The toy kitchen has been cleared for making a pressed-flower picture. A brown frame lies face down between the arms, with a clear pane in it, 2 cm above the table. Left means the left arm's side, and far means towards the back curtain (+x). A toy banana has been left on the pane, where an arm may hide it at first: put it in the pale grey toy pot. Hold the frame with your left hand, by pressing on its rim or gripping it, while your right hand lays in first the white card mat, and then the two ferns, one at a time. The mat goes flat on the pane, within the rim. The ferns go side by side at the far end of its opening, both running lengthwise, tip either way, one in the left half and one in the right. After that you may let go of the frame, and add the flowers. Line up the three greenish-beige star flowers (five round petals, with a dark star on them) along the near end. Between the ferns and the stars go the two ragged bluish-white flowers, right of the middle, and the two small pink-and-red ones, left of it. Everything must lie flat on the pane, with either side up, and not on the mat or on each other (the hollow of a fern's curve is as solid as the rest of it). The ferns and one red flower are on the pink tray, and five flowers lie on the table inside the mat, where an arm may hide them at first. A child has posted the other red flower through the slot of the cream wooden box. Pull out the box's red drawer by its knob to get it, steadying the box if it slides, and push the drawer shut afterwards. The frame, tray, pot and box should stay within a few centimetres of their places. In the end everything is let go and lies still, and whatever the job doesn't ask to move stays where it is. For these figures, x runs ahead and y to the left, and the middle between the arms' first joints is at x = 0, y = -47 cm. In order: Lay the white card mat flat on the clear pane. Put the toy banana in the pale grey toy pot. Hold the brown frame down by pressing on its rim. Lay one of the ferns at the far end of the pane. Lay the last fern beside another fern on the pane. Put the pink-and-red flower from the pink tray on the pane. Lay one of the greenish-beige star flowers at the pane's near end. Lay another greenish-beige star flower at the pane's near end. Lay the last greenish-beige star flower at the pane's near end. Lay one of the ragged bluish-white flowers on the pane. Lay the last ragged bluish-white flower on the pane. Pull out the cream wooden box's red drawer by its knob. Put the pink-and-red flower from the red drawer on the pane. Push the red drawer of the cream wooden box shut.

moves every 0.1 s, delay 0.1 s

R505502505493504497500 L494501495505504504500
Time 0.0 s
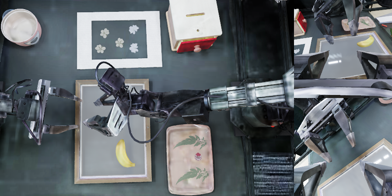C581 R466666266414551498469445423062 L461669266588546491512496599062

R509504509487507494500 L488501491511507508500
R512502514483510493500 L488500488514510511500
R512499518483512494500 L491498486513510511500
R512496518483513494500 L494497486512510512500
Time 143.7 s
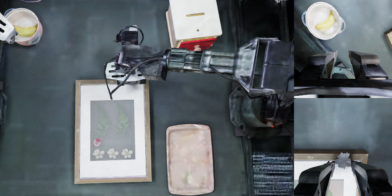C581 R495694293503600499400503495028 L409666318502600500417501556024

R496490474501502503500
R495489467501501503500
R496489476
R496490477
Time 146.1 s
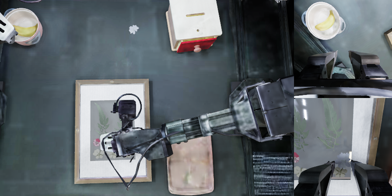C581 R493696245501600499400501496028 L409666318502600500417501556024

R498502503
R498499504
R498498504
R497498504
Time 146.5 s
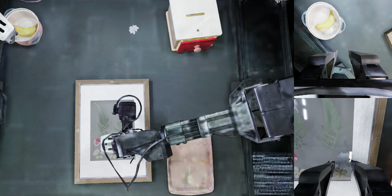C581 R493697245501600499400501496028 L409666318502600500417501556024

R498498504
R498498504
R497498503
R498498502
R498498502
R498498502
R498498502
R499498501
R498498501
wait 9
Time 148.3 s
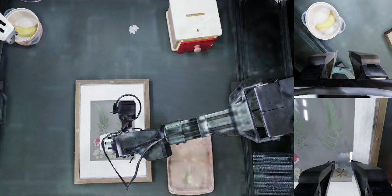C581 R493697245501600500400501497028 L409666318502600500417501556024

hold
R501500501500500500514
R500499500500500500511
R501500500500500500506
hold
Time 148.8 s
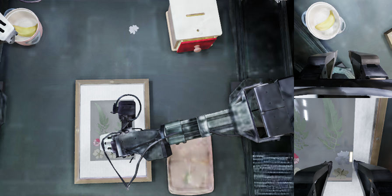C581 R493697245501600500400501497039 L409666318502600500417501556024

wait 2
R502490515500504500500
R504480530500507500500
R505484542500509499500
R506495544500509499500
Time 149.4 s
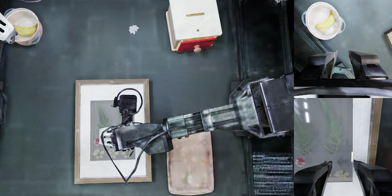C581 R492692251499600500400499502039 L409666318502600500417501556024

R508502543500508498500
R506502527500505499500
R506503528500505499500
R506503532500506499500
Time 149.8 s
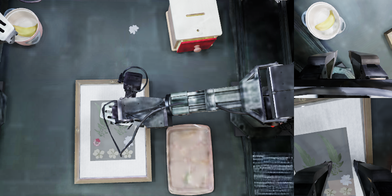C581 R493691265500600500401500513039 L409666318502600500417501556024

R506503539500508499500
R505503529500506499500
R506503529500505500500
R506503531499505499500
